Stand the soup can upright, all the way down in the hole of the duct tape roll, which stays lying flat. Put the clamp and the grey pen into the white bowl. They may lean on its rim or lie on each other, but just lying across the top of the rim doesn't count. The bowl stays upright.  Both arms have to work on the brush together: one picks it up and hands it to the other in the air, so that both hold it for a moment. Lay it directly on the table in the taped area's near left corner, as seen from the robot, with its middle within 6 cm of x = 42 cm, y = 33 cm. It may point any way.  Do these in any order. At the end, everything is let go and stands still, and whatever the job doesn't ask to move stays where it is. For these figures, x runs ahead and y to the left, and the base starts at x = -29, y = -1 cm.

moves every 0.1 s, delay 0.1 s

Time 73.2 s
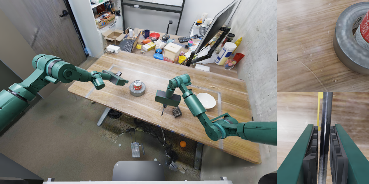C553 R548690363506598516594500466010e579625291 L471672414544571555578501438080e425565327 E500552

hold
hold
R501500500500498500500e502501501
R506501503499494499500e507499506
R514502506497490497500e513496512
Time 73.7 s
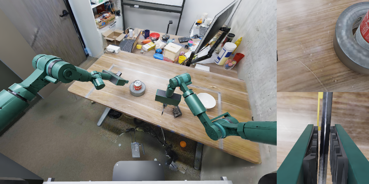C553 R548690363505598516595500469010e581625293 L471672414544571555578501438080e425565327 E500552

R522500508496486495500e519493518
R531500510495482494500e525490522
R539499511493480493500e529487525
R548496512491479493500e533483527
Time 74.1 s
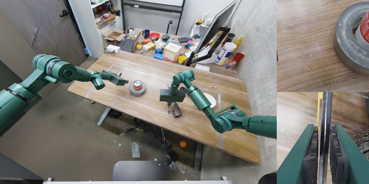C553 R558690366509599511599491492010e589622300 L471672414544571555578501438080e425565327 E500552

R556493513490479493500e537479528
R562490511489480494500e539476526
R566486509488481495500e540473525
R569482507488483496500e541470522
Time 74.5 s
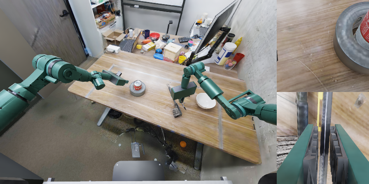C553 R582687370517599499595484526010e605612311 L471672414544571555578501438080e425565327 E500552

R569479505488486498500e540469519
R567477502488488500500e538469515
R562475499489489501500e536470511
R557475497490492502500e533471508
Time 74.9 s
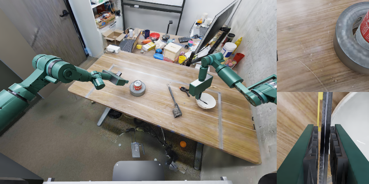C553 R611678371521597486586489550010e621599318 L471672414544571555578501438080e425565327 E500552

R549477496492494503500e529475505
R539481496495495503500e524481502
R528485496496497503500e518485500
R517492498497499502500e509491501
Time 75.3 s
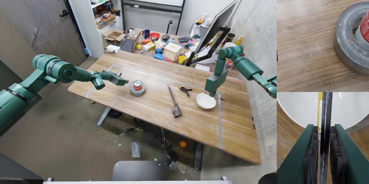C553 R629670369519596478582497558010e632590319 L471672413544571555578501438080e425565327 E500552

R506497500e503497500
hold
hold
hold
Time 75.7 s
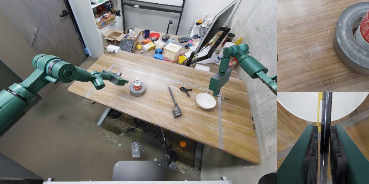C553 R633668368518595475581500558010e634588320 L471672413544571555578501438080e425565327 E500552

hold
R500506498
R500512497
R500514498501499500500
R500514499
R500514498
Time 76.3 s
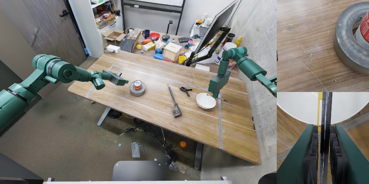C553 R634672367518595476581500559010e634590319 L471672413544571555578501438080e425565327 E500552

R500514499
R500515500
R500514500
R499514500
